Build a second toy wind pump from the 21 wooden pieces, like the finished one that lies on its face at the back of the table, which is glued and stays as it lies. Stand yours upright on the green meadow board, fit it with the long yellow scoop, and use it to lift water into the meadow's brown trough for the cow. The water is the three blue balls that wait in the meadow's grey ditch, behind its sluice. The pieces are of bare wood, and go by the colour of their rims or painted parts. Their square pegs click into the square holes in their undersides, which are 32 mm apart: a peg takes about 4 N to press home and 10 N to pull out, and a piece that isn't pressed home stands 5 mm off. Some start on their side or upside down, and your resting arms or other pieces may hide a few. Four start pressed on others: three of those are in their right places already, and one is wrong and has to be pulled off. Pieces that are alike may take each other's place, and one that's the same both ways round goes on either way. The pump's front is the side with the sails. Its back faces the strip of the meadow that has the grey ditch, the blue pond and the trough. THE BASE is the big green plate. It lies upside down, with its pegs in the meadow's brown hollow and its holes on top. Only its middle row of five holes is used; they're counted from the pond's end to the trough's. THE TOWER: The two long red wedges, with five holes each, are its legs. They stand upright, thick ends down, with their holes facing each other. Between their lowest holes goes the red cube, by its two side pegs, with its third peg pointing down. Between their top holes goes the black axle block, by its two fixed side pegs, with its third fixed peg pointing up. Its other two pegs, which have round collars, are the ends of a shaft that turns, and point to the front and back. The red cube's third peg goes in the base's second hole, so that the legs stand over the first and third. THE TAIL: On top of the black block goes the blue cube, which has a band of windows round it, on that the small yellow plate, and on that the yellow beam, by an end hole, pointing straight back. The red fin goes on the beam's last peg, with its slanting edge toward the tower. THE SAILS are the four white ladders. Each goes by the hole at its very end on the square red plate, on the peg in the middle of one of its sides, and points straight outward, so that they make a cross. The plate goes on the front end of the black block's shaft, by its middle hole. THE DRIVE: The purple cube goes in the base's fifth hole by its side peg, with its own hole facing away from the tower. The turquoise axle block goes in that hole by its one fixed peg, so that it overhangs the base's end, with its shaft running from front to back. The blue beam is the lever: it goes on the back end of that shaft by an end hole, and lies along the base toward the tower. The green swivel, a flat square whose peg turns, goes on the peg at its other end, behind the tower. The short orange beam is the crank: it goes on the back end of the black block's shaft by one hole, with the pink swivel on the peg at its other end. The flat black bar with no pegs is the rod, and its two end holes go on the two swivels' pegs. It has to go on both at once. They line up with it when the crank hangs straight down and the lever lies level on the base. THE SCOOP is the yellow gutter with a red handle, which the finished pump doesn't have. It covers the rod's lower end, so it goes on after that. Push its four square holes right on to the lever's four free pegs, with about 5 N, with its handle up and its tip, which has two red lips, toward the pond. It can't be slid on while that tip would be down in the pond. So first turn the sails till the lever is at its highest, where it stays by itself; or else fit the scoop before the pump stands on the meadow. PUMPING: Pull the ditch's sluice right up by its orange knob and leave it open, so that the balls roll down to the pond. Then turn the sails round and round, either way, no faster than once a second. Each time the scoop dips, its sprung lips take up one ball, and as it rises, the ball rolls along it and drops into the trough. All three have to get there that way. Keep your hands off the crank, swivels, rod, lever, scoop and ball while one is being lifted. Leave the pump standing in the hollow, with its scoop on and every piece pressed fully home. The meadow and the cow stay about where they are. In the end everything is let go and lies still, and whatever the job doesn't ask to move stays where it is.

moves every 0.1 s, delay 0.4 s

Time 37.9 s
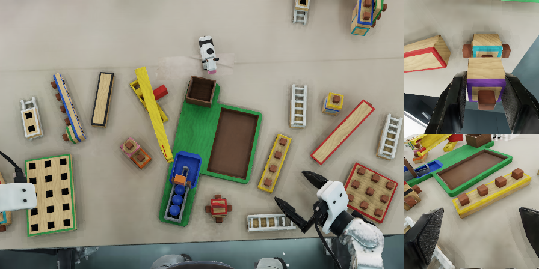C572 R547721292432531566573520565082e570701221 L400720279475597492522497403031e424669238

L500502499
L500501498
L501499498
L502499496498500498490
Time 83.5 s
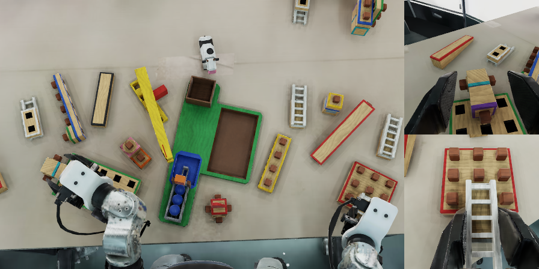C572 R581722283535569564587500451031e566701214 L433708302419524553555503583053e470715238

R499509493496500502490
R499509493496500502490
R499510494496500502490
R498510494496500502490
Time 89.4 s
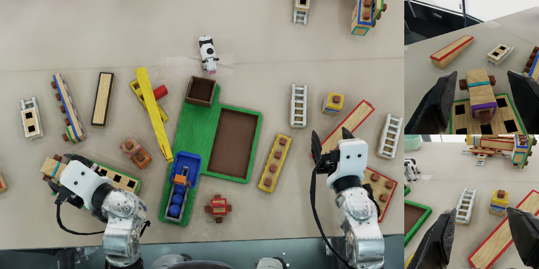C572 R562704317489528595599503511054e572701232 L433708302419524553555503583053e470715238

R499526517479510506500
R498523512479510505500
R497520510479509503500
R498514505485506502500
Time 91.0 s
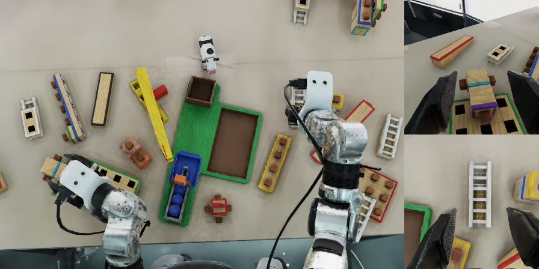C572 R553716335502584554600504491054e558685273 L433708302419524553555503583053e470715238

R498493506502499498500
R498493505
R498492505502499498500
R498494504
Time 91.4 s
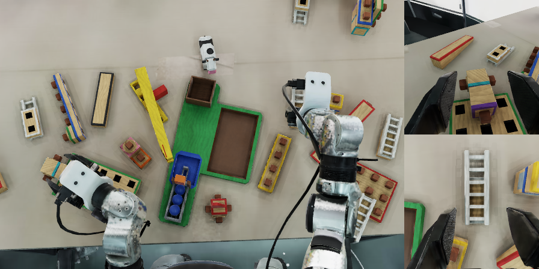C572 R554718334504588548599501489054e557683275 L433708302419524553555503583053e470715238

R498496503
R499498502
R500498501
hold
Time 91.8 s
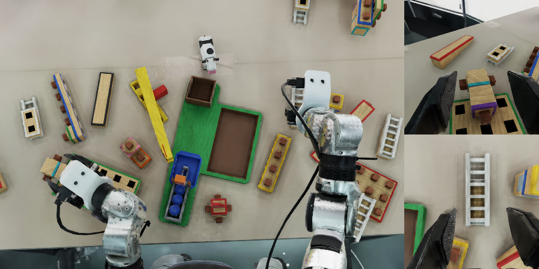C572 R553718335505587549599501490054e556682275 L433708302419524553555503583053e470715238

hold
hold
R500509504501500501500
R501516507
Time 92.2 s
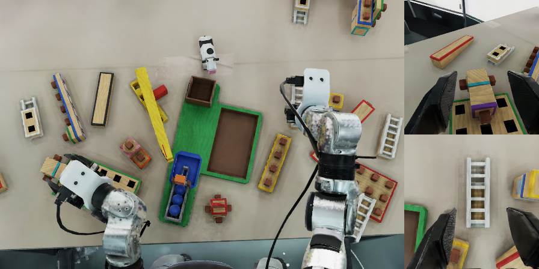C572 R553717336505587550600500490054e556682275 L433708302419524553555503583053e470715238

R502519508502501500500
R504516505
R502513505
R501513502
R501510503
R501509503
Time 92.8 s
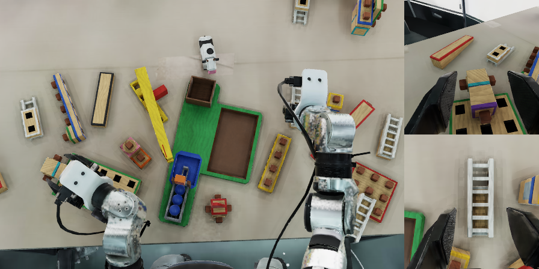C572 R553721338504586551599501490054e556682275 L433708302419524553555503583053e470715238

R500509503
R500509502
R500508502
R501505501
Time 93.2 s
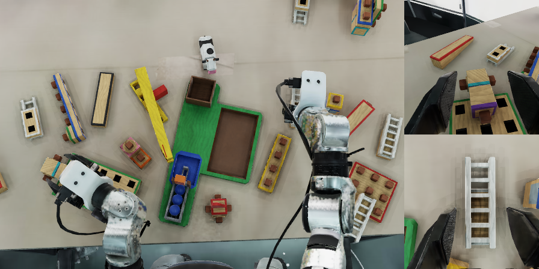C572 R553725339505586551599501489054e555682275 L433708302419524553555503583053e470715238

R500502501
hold
hold
hold
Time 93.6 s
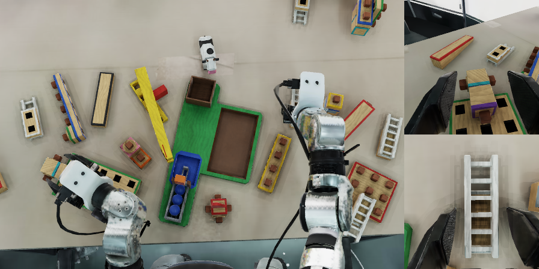C572 R554728339505586551599501489054e554682276 L433708302419524553555503583053e470715238

hold
R500500500500500500460
R500500500501500500460
R500500500501500500460
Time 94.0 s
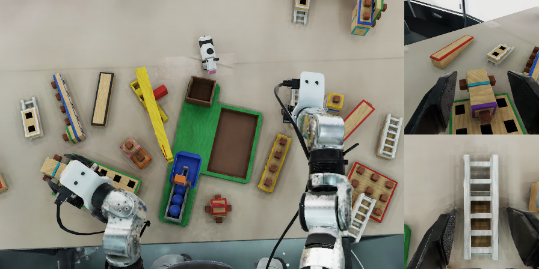C572 R554728340505586551599501489054e554682276 L433708302419524553555503583053e470715238

R500500500500500500469
R500501499500500501469
R500501499499500501469
R500485501501501500490
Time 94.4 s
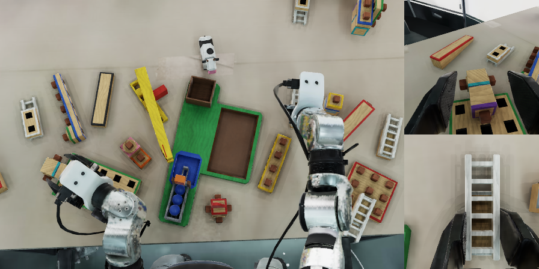C572 R554728340505585552599500490031e554682276 L433708302419524553555503583053e470715238

R503470501
R505454510508504500490
R509449516512508500490
R512452520516511500490
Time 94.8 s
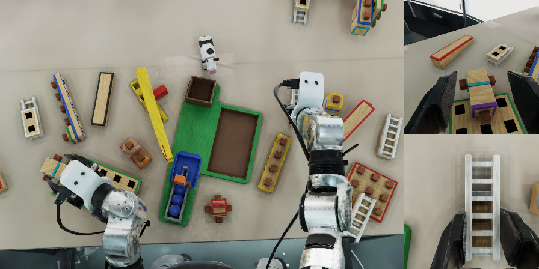C572 R554728340505586551599500490031e554682276 L433708302419524553555503583053e470715238

R516455520517513499490
R520458518518515499490
R521459516518516500490
R523462511517517501490
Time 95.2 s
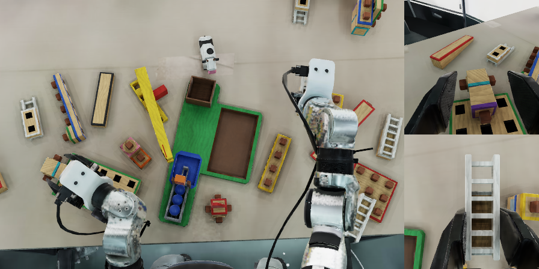C572 R556713343510581558599500483031e555679276 L433708302419524553555503583053e470715238

R527465506515518502490
R529469501513519503490
R531474496511520503490
R531477493511520503490
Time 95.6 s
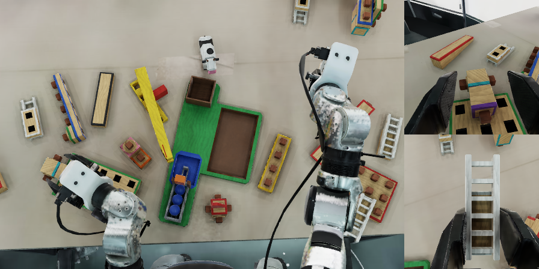C572 R563700349523567570594504465031e556679277 L433708302419524553555503583053e470715238

R531480490510520504490
R531487485508521505490
R531491481506521505490
R530495478505521505490
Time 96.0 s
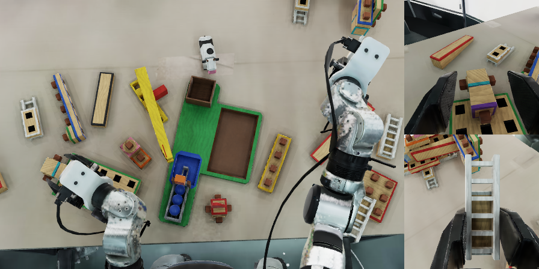C572 R574690349539558572583512445031e556679276 L433708302419524553555503583053e470715238

R530496476505521506490
R527501473503521507490
R526504471502522507490
R522509469501521507490
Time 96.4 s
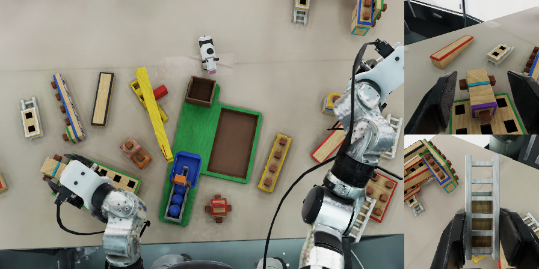C572 R585686344554555564565522427031e556681276 L433708302419524553555503583053e470715238

R521511468500521507490
R518513466498521507490
R516513465498521508490
R512517464497520508490
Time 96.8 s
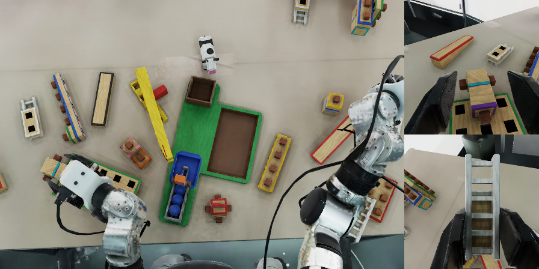C572 R596686335564558550541529413031e556683275 L433708302419524553555503583053e470715238

R510518463496519508490
R506512476497512505490e491502503
R503511476496512505490e488500504
R502515469494515506490
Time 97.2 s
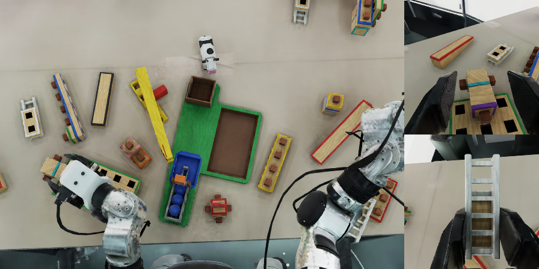C572 R602691325568565533517530406031e555686274 L433708302419524553555503583053e470715238

R503511474495512504490
R501511475495512504490
R499515470493513506490
R499512476494511504490e490498504
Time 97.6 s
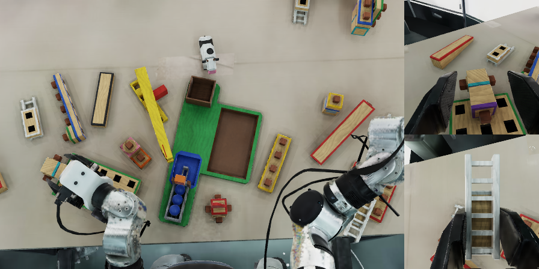C572 R605697314565574516494526404031e552687274 L433708302419524553555503583053e470715238

R497512475494511505490e488496505
R495515471492512506490
R497512475493510504490
R496511479494508504490
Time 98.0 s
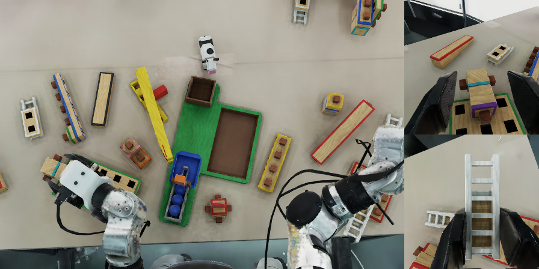C572 R606703304559580501476519405031e550689274 L433708302419524553555503583053e470715238

R497512481495508503490e493498502
R497512482495507503490e492497503
R499507486496505501490
R501506491497503500490
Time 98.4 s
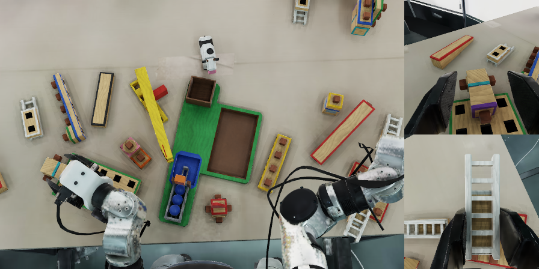C572 R604709296551585488462510408031e547688275 L433708302419524553555503583053e470715238

R501506497
R501506498498500498490
R501506499498499498490e495495503
R502504500498499498490e495493505
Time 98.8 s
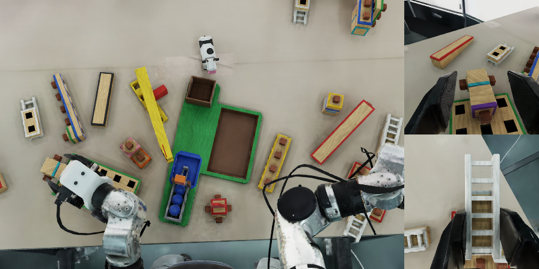C572 R603714290545587480453503412031e545688276 L433708302419524553555503583053e470715238

R502505498497500499490
R503505497497500498490
R502502500
R502500501498498498490
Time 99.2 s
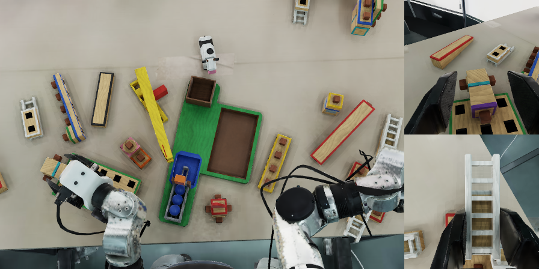C572 R603717288543588478451502413031e544688275 L433708302419524553555503583053e470715238

R503497503499498497490e499497502
R503496503499498497490
R503495502499498497490
R504495503499498497490
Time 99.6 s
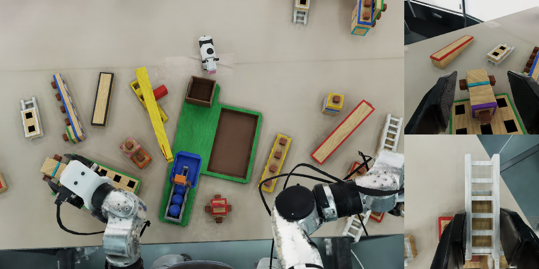C572 R603720287541588476449500414031e543687276 L433708302419524553555503583053e470715238

R503495503499498497490
R502497502
R502498500
hold
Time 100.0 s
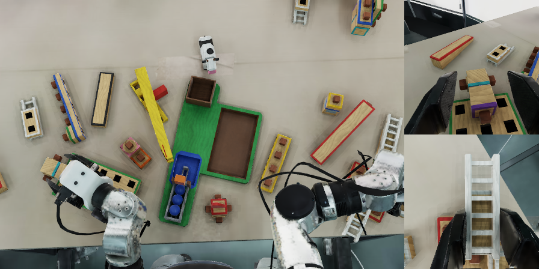C572 R603720287541588476449500414031e543686276 L433708302419524553555503583053e470715238

hold
hold
R500502501499500500490
R500505502497500500490
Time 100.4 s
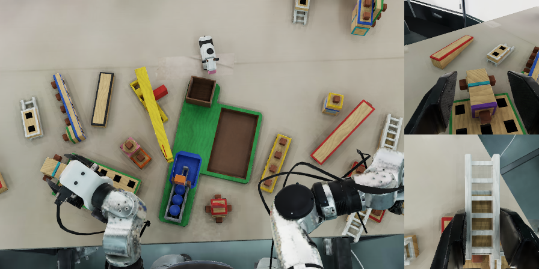C572 R603719288544587476451501413031e543686276 L433708302419524553555503583053e470715238

R500504502
hold
hold
hold
hold
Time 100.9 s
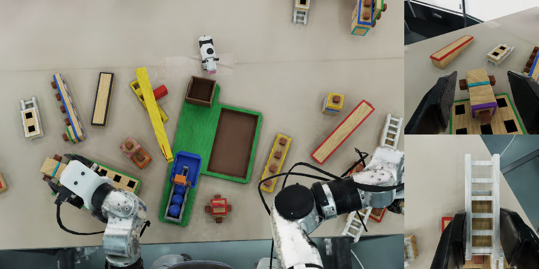C572 R603720288544586475451499413031e543687276 L433708302419524553555503583053e470715238

R500501498
R500502498
R500504499
R500504500
R499505500
R499506501
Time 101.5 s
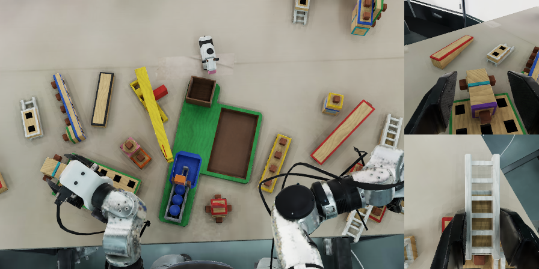C572 R603720289544586474451499413031e543687276 L433708302419524553555503583053e470715238

R499506501
R498507501e497498502
R497508500e496498501
R496510499
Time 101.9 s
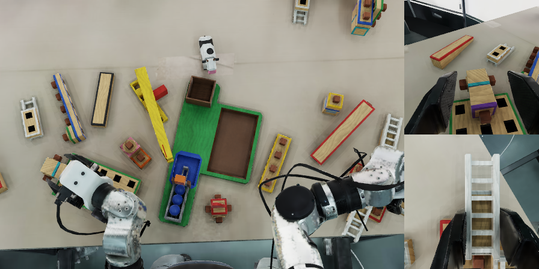C572 R604721288545585473451498413031e543687276 L433708302419524553555503583053e470715238

R495512499
R494513499499499503490
R500500500500500500490
R500500500
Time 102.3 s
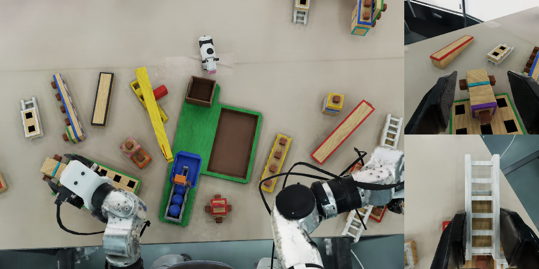C572 R604721288545585474450500413031e543686276 L433708302419524553555503583053e470715238

R499502500
R499502500
R499500500
R499497500500500500490
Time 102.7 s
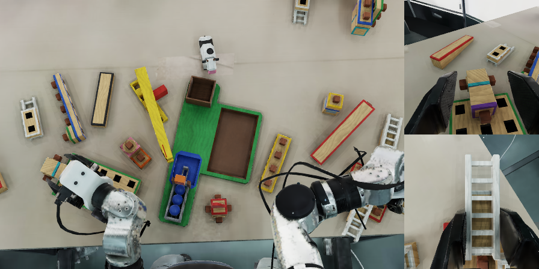C572 R605721288546585474449501414031e543686276 L433708302419524553555503583053e470715238

R496497500499499500490
R494497500498499501490
R495498501
R497498502
R498499502
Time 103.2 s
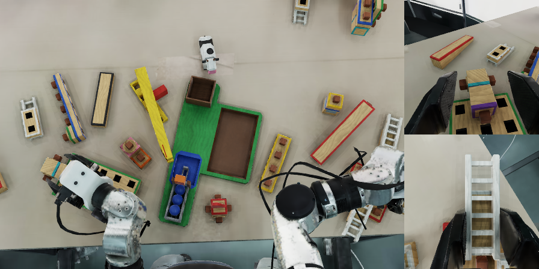C572 R604721288546585473450500414031e543686276 L433708302419524553555503583053e470715238

R499499502
R499499502
R499499502
R499499502
